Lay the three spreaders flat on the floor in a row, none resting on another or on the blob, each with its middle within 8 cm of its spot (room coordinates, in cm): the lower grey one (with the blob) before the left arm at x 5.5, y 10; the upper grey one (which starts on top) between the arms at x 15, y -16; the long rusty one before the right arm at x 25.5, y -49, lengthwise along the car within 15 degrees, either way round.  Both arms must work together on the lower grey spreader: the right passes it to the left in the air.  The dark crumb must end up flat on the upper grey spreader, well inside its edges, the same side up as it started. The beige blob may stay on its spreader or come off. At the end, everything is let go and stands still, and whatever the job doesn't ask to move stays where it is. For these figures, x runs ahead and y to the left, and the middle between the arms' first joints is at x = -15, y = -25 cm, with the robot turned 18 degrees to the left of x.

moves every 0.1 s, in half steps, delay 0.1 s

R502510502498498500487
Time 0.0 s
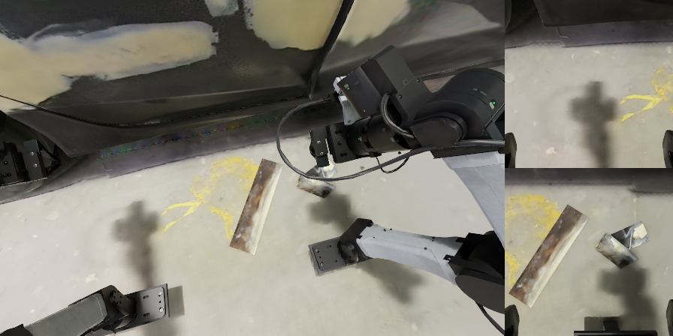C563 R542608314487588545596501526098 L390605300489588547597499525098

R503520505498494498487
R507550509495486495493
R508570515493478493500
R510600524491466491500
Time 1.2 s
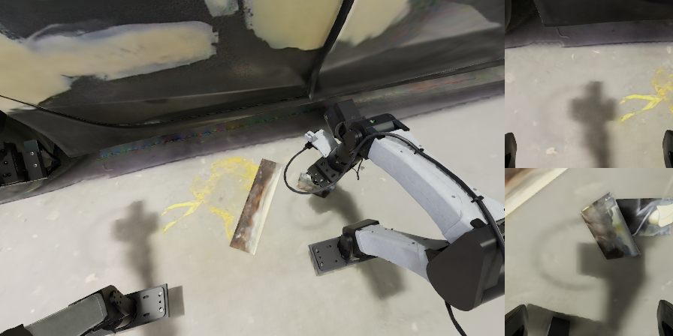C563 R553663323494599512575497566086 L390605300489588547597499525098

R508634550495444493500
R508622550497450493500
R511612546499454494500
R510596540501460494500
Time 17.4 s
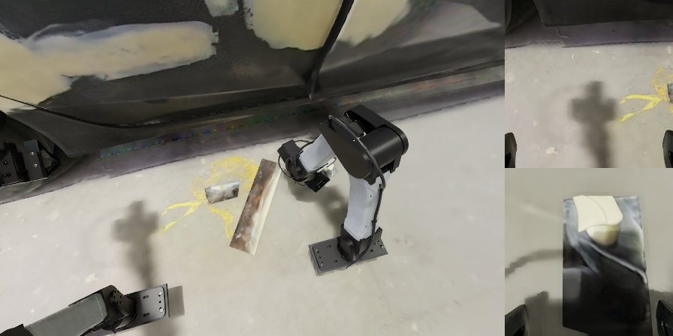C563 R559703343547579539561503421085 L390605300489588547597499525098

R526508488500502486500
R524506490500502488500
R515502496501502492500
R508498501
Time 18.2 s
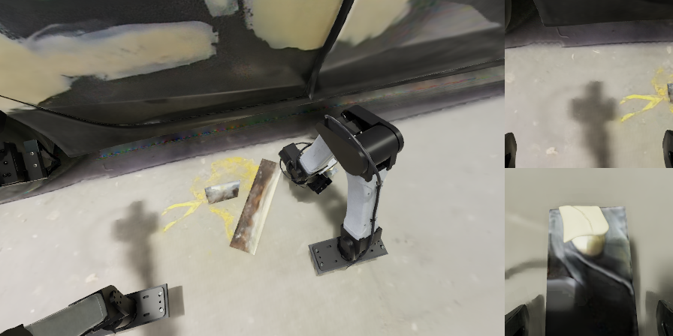C563 R563704342552576539560500420085 L390605300489588547597499525098

hold
R500510500
R502518502
R501522504
R499522506
R494516509
R494514509
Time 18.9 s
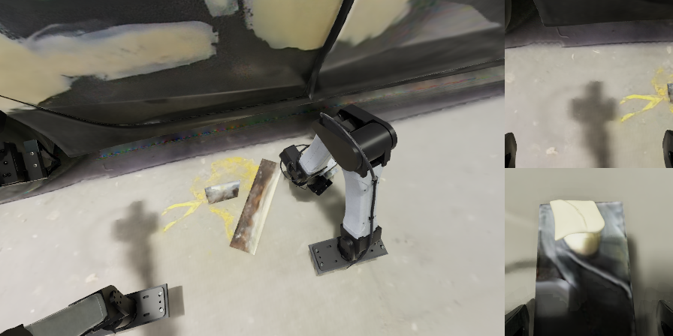C563 R564707341553576538560498420085 L390605300489588547597499525098

R494514511
R493514509
R493514509
R493508509
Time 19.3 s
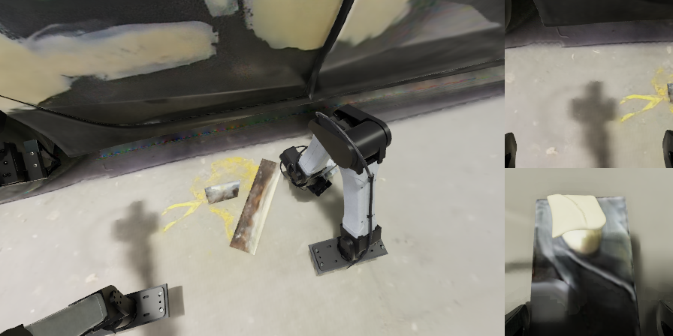C563 R564709342553575538560499420085 L390605300489588547597499525098

R491508507
R491508503
R491508503
R491508503497500504495
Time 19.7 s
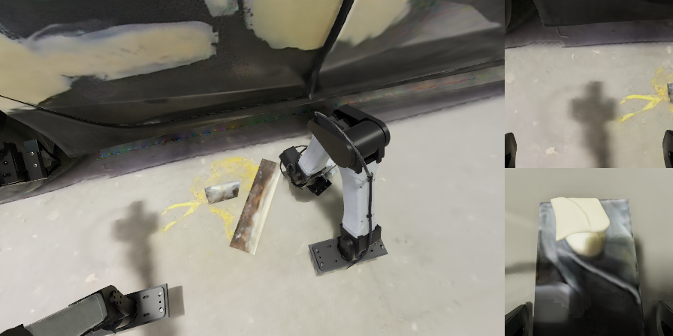C563 R564709342554575539559500420085 L390605300489588547597499525098

R492508501497500504495
R492508501497500504490
R492508497497500504490
R492506497497500504490
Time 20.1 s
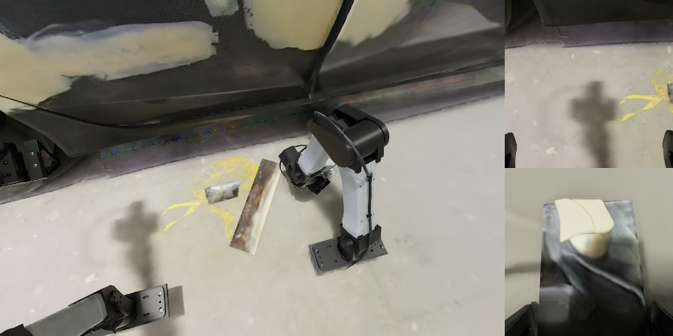C563 R564709343554574540559500420073 L390605300489588547597499525098

R494506497497500504490
R495506495497500504490
R494506497497500504495
R494506497497500504495
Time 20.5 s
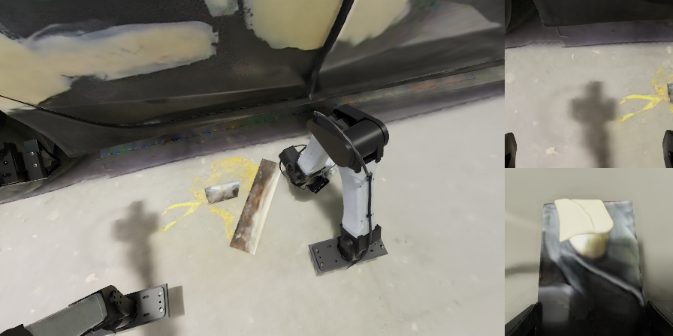C563 R564709343554574540559500420071 L390605300489588547597499525098

R497506495497500504495
R497506495497500504505
R496506497
R497506495
R496506497
R496506497
R496506497
R494506497
R494498497 L508508501498498500500
R496492497 L515514504496496497500
R496484497 L539536510493490495500
R496476497 L558552517491484493500
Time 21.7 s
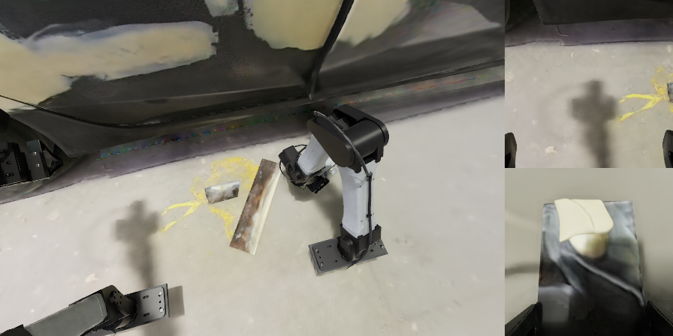C563 R564709343554574540559500419071 L392607300489589545597499525098

R497456495 L585574524487476490500
R496436497 L597582529487466490500
R483424493502486500500 L602588532485458490500
R470420487505472497500 L604594537485450490500
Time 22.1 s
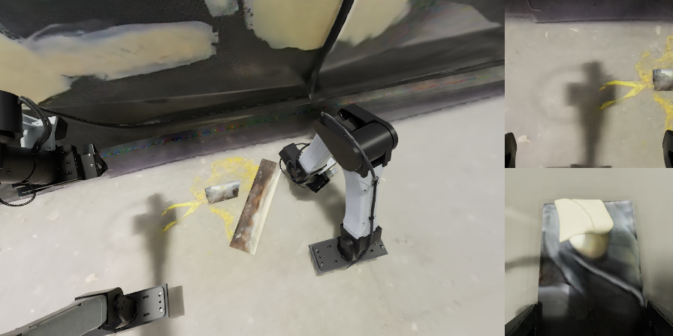C563 R562704343550578538560501420071 L411621304494594534595496529098

R448438472503450494500 L603604542483446489500
R432454467503436492500 L605610543482446487500
R424464468503428494500 L607608541484446487500
R415464476509426497500 L609606541484448487500
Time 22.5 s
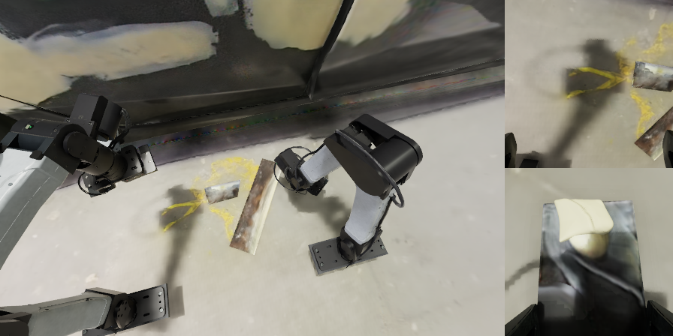C563 R553699335539579548580496441071 L430639310494598520588496547098

R407458485512426502500 L615606538482450487500
R403456489514426502500 L617606539482450487500
R403458489514426504500 L619598539482452485500
R401458484514426504500 L619588539484456483500
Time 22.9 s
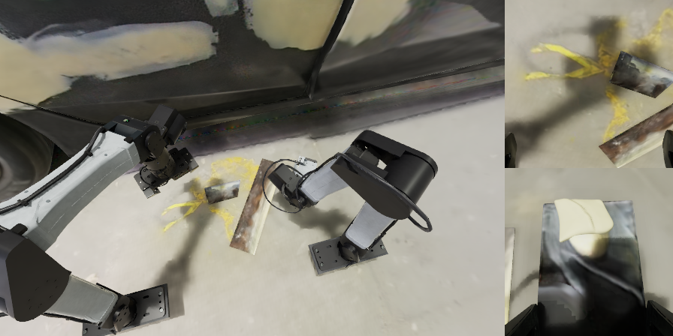C563 R540696329517579558597497476071 L449658316495600507577499564098

R402458482514424504500 L610578534486460484500
R398458480513424506500 L599574526484462483500
R396456480513424508500 L586564518484468487500
R394456477513422508500 L575558512483472489500
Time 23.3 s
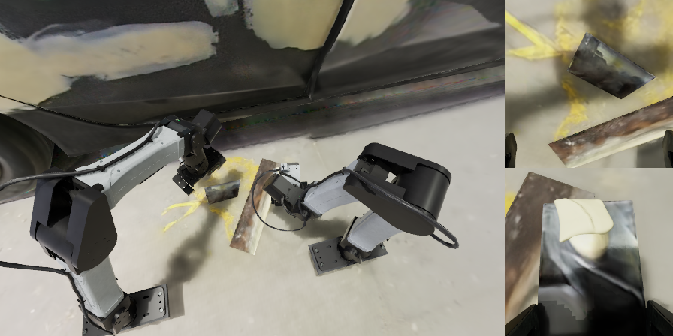C563 R527694324494580559599497514071 L465671322502600501565497576098

R392454477513422508500 L562548506485478492500
R393454475513422510500 L551540500487482494500
R393454473512424512500 L535528495488486496500
R391450475512426514500 L523520494490488498500
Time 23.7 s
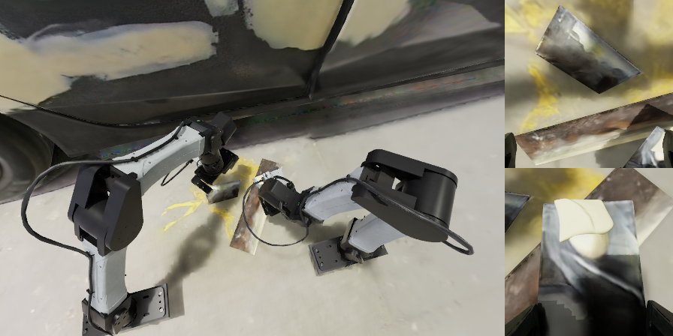C563 R514693317473582551587497550071 L474677325507600498558498581098

R394446481514432516500 L512514490492492501500
R397444488515438519500 L506510487492496501500
R410446492515450519500 L504510486491498503500
R422452492514456516500 L502510486491498503500
